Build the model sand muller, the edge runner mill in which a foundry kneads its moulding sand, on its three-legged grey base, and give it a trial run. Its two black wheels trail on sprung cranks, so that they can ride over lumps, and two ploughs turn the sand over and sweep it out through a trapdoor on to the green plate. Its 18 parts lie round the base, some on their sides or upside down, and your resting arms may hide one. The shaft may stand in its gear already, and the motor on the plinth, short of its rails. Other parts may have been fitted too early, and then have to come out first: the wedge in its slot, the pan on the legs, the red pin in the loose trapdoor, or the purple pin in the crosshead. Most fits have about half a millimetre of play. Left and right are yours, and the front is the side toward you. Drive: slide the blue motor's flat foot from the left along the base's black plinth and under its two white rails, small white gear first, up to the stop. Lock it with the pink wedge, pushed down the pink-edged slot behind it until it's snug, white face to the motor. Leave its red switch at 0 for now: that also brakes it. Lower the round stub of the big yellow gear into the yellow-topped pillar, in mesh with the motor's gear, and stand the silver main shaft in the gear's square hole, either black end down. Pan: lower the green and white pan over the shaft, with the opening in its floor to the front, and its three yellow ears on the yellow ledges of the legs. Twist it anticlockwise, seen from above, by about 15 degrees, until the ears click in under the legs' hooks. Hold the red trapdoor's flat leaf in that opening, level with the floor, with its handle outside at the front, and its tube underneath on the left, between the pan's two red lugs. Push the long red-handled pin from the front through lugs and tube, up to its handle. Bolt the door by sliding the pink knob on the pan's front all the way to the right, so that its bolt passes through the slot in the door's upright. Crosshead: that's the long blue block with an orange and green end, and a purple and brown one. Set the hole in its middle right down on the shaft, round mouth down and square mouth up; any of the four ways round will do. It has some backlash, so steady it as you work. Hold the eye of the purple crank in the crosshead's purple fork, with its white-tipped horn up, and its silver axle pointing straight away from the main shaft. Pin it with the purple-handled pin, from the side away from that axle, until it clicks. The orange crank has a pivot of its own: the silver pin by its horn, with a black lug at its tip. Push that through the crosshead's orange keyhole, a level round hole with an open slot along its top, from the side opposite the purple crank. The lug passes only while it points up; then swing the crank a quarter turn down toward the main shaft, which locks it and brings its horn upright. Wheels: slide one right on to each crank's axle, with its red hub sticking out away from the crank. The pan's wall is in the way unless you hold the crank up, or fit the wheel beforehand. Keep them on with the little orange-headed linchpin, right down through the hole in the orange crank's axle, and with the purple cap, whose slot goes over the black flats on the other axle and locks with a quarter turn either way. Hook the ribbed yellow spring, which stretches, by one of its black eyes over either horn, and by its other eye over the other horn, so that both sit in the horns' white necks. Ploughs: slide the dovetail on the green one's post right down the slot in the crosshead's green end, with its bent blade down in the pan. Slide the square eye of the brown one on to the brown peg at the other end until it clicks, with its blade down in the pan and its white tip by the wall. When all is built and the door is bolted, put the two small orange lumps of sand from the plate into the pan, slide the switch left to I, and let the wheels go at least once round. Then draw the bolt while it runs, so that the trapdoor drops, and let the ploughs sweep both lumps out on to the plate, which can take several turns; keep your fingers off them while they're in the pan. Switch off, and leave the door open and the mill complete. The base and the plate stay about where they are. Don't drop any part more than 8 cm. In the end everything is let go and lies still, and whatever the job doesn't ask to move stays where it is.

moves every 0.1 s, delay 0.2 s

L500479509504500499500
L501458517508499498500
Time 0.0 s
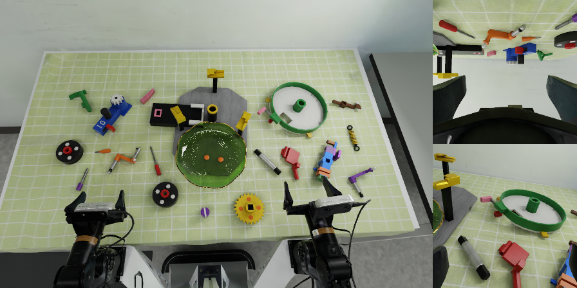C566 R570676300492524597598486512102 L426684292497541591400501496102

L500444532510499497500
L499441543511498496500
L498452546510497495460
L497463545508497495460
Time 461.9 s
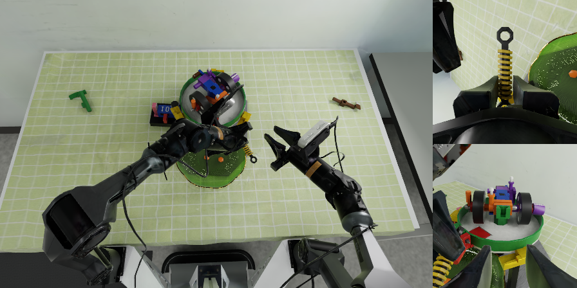C566 R542654328437520575576493565028 L526664325561575526431566471017

R499509501496499502500
R500509501496499502500
R500507501496499502500
R499504501
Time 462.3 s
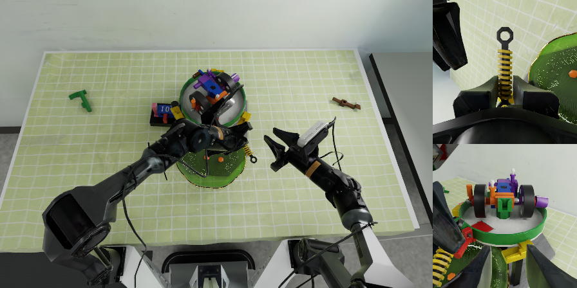C566 R543657328436522574575497566028 L526664325561575526431566471017

R498502501
R499501501
hold
hold
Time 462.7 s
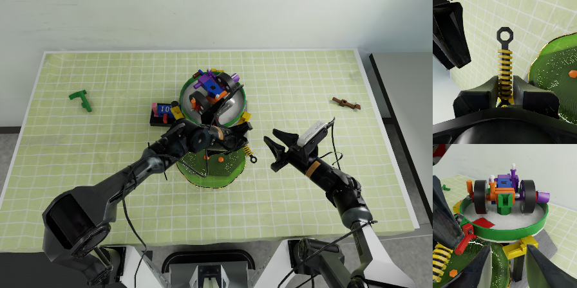C566 R543658328436524573575499566028 L526664325561575526431566471017

hold
hold
hold
hold
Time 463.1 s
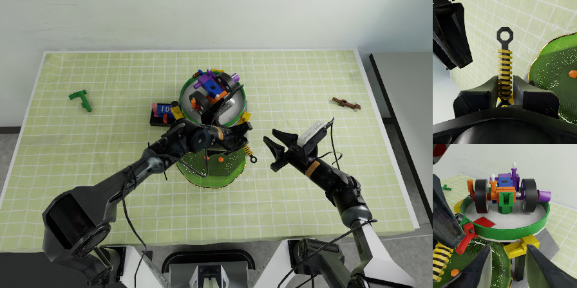C566 R542659328435524572575500567028 L526664325561575526431566471017

hold
L491495502496495497490
L481489504493490495490
L474484504490486494490
L470480505488484493490
L470480503488483492490
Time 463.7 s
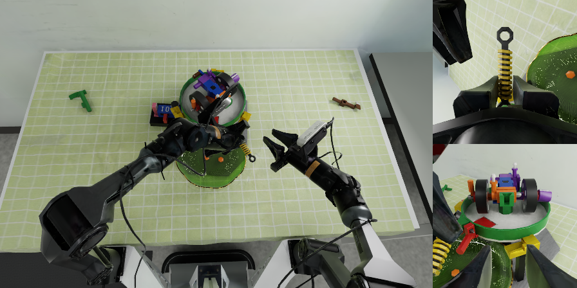C566 R542659328435524572574500567028 L524663325561574527434567465017

L470482501488484492490
L480488499491489495490
L482489498492491495490
L482490498492491495490
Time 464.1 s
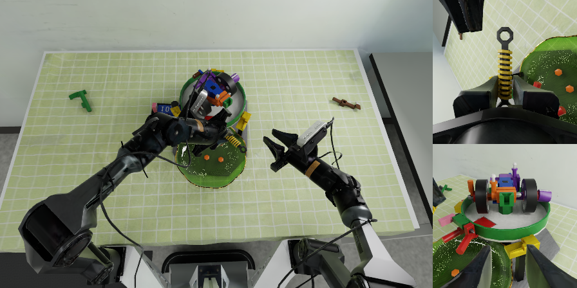C566 R542659328435524572574500567028 L514656327562573529448566446017

L482489497493491495490
L487492498495493496490
L489493498496494496490
L490495497496495497490
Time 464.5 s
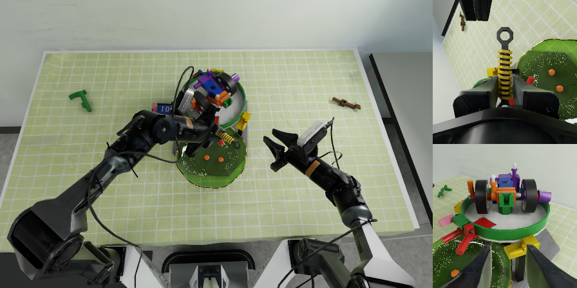C566 R542659328435524572574500567028 L509653327562572530457564437017

L489495497495495497490
L489494497495495497490
L490494497496495497490
L490494497496495497490
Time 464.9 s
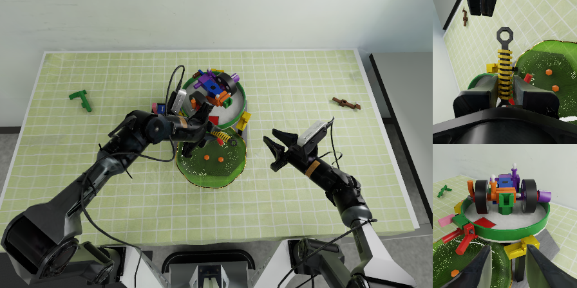C566 R542659328435524572575500567028 L506652326563572531462563432017

L492495497497496497490
L494497498498497498490
L496498498
L498499498
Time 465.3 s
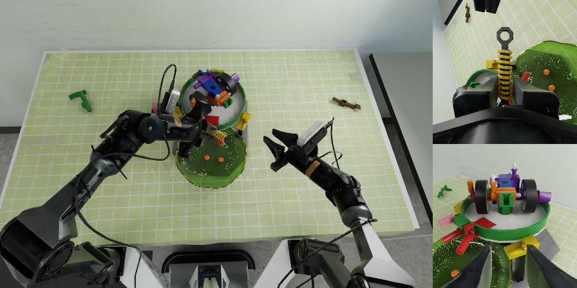C566 R542659328435524572575500567028 L504650326563571532467561428017

L498499498
L498499498
L498499498
L498499499
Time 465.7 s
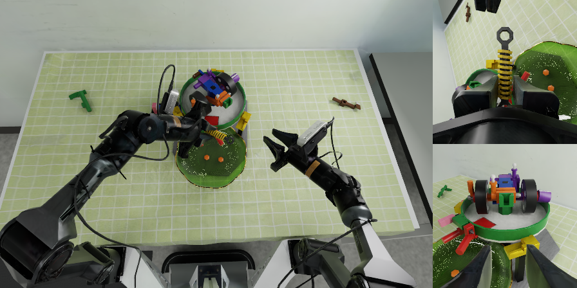C566 R542659328435524572575500567028 L504650326563571532468561428017

hold
hold
hold
hold
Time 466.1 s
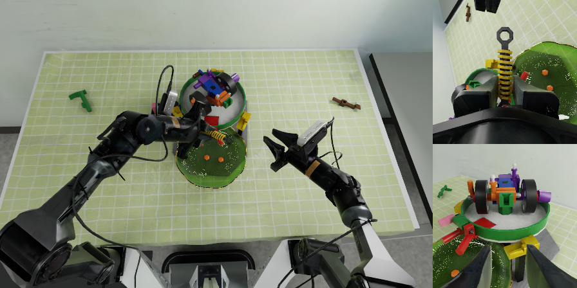C566 R542659328435524572575500567028 L503650326563571532468561427017

R497494506505501494500
R494488512510502488500
R492482515513504483500
R491477515515505480500
R490472511515506480505
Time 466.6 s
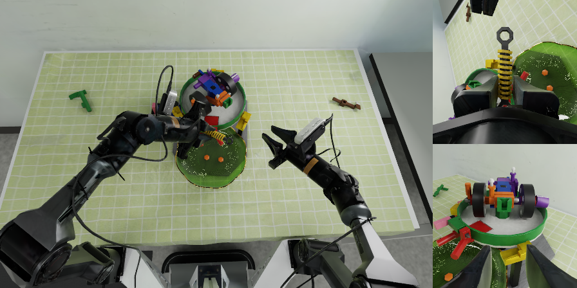C566 R541657330437523574575492566028 L503650326563571532468561427017

R488469508514506480505
R486467499512505479500
R484466493511505479500
R483471482507502479500
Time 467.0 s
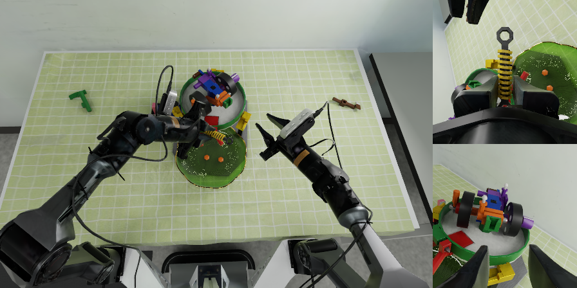C566 R536648334445523580573466559032 L503650326563571532468561427017

R484477475504501479500
R492486479500500485500
R498493486499500490500
R495497479496496490500
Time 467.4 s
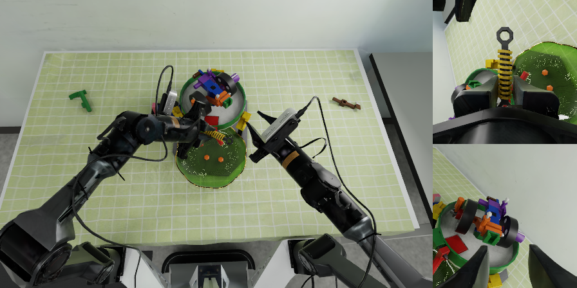C566 R529638329451527583564447555032 L503650326563571532468561427017

R489497469495493487500
R490496470496493487500
R493499471496493488500
R496501474496493490500
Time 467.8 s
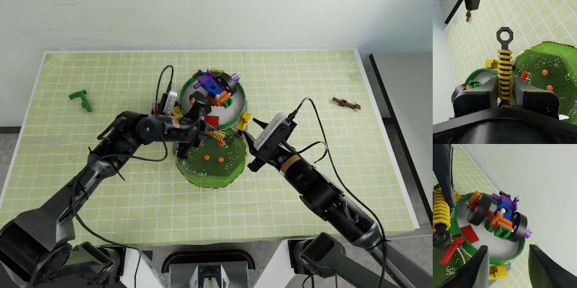C566 R526637322451536579555442560032 L503650326563571532468561427017

R496502475496493490500
R497502478497493492500
R497503486498494493500
R496503492499495495500
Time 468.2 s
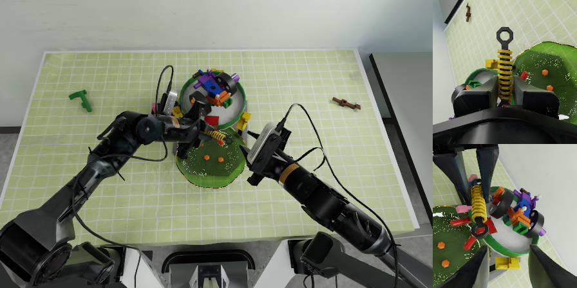C566 R523638313449546573544441568032 L503650326563571532468561427017

R495504495499496496500
R494505496499496496500
R493506497499496496500
R493506498499496496500
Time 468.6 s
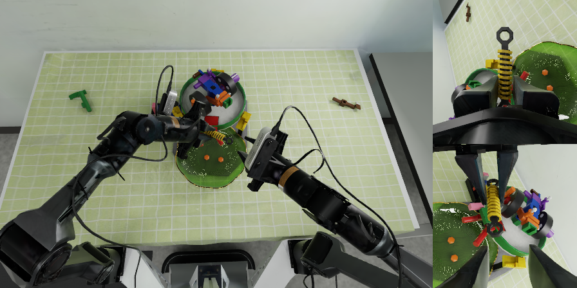C566 R522639311448549570539441571032 L503650326563571532468561427017

R494507498499497496500
R496504498500498497500
R498502498
hold
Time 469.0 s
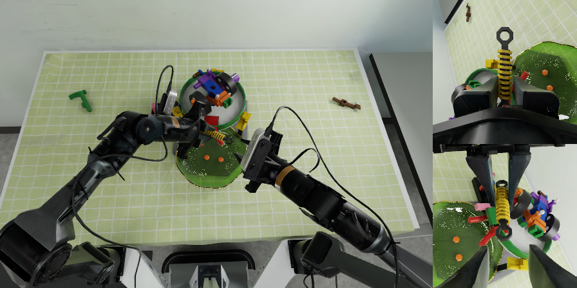C566 R520641310447552567535441573032 L503650326563571532468561427017

hold
hold
hold
R498504506500500499500
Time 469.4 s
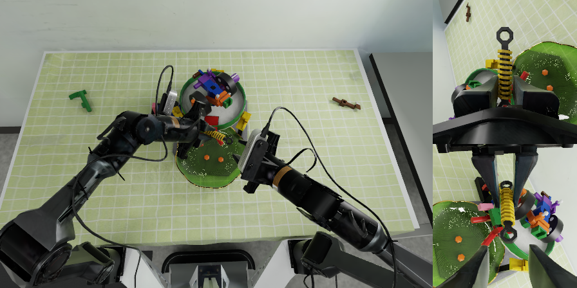C566 R519641310447552567534441573032 L503650326563571532468561427017

R494508511499500501500
R493506509
R491506509
R492508509
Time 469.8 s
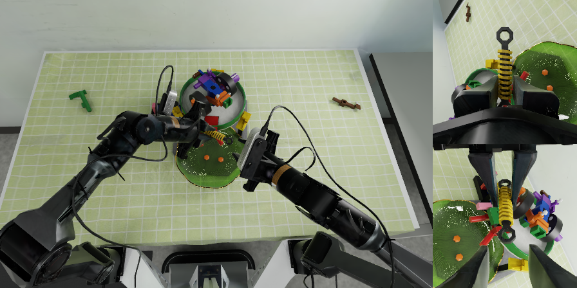C566 R518642311447553567534441573032 L503650326563571532468561427017

R493507509
R495506506
R496506505
R496507506
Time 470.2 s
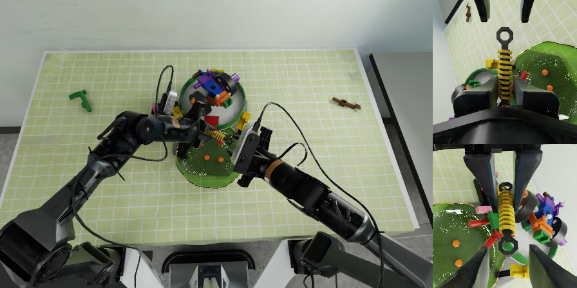C566 R516644314447553566534442574032 L503650326563571532468561427017

R495508506
R495508506
R496507506
R498505504
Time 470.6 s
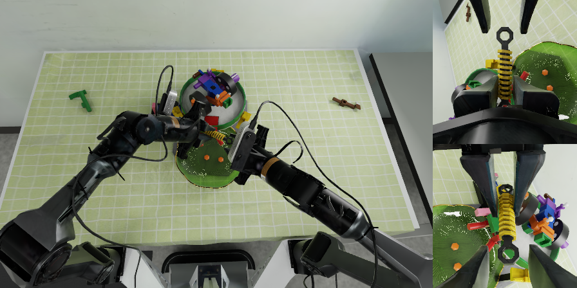C566 R514645316446553566534442574032 L503650326563571532468561427017

R500504502
R500503501
R500503501
R501503501
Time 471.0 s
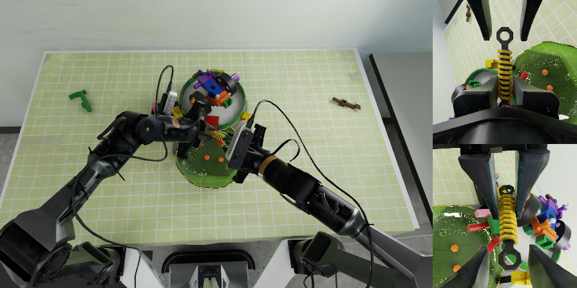C566 R513646317446553566534442574032 L503650326563571532468561427017

R501503501
R500502501
R500501500
hold
R500501500500500500467
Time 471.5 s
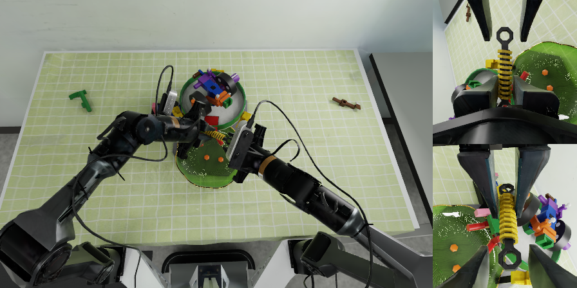C566 R513647317446553566534442574032 L503650326563571532468561427017

R500500500499501501467
R500500500499501501482
R500500499500500500482
R500500500500500500482
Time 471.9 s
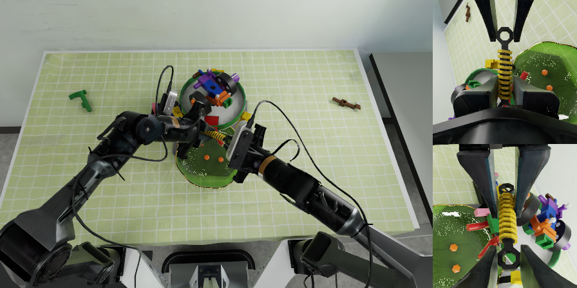C566 R513647317446553566534442574018 L503650325563571532468561427017

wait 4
L500499500500500500514
L500499500500500500513
L500499500500500500509
hold
hold
hold
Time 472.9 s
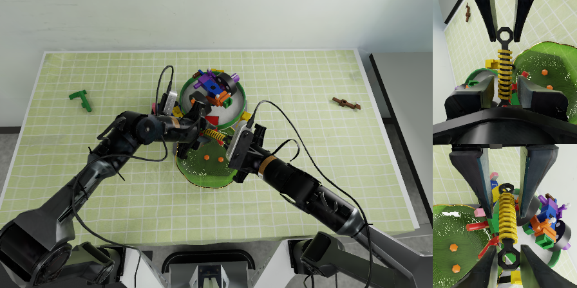C566 R513647317446553566534442574018 L503650326563571532468561427028

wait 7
L491491496
L483482491
L477477489501501500500
L475478489503502501500
L475486493507504502500
L476491496511506503500
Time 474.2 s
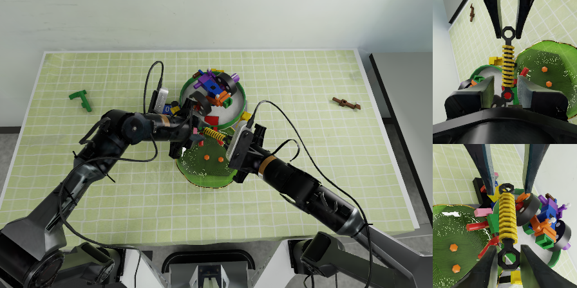C566 R513647317446553566534442574018 L498644324564570533469562428028

R498490510498506505490 L477500499516508505500
R497479521496512509490 L478506501519509507500
R498479519496510508490 L486507502514507505500
R500475523497512509490 L485506504515506505500
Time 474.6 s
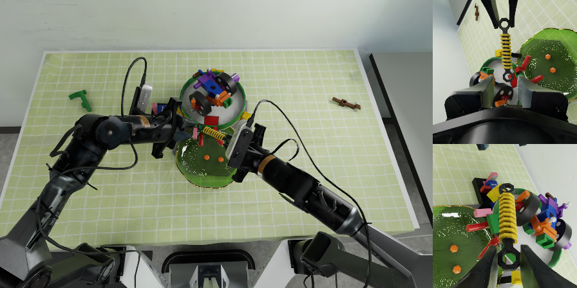C566 R513646319447553567537444574018 L490639322563567539463570439028

R501473526496514510490 L482506504517506506500
R500472531495517513490 L477508505521506508500
R501472533495518514490 L476508505522506510500
R502478534495519514490 L475509505522505511500
